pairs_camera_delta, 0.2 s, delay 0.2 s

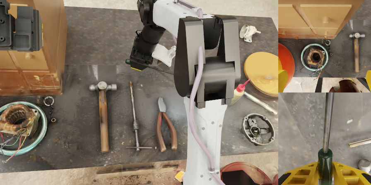R -7 -97 784, -28 45 85, -18 84 -51, 16. L -229 -90 382, -18 1 98, 98 -2 18, 94. Camera 702, 14 -48 -87

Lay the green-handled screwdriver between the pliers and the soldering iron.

R: position x=+57 y=+64 z=-29 rotation rx=+5.7 ry=-13.3 rz=-29.8 grip=-16 | L: position x=+0 y=+0 z=+0
